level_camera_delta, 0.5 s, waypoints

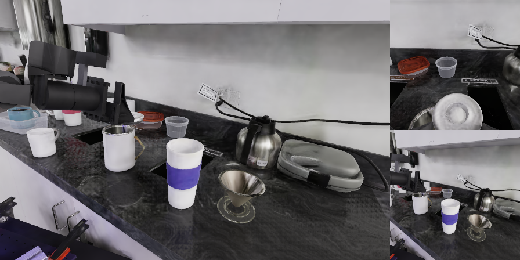R -195 165 514, 47 20 86, 88 0 -48, 70. Camera 348, 3 34 94, 100 -8 0

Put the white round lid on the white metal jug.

R461504523503508498485
